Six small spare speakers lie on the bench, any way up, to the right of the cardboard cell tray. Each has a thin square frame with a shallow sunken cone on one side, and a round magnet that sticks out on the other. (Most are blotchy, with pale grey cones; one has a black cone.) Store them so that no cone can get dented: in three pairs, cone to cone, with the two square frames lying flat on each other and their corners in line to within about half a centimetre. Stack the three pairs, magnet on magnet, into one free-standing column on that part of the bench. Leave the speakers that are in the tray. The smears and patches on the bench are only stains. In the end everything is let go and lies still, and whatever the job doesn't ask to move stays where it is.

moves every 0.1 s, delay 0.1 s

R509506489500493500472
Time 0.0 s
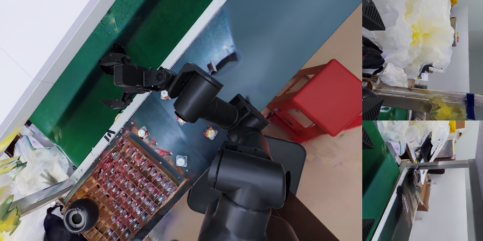C599 R407654280404528500500499600108e526681241 L364655112415525546548501588108e485685089

R518513478500487499472
R518516486500490498475
R517516485500489498488e533491507
R520517479500486498500e538488509
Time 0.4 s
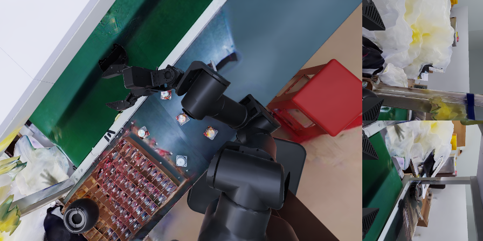C599 R412657272405528485484499599081e534680240 L364655112415525546548501588108e485685089

R519517486501490497500
R518517484500489498500
R520517478500485499500
R517516485500489498500e525487508
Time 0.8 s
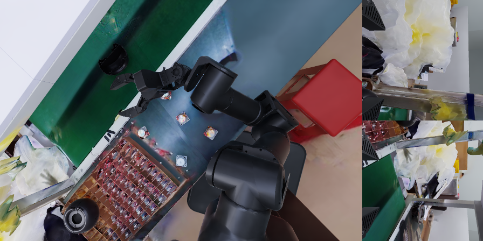C599 R420663262411529465463499593080e546676243 L364655112415525546548501588108e485685089

R518515484500490498500e524485510
R521517478501486498500
R518517483500489498500
R517516483500489498500
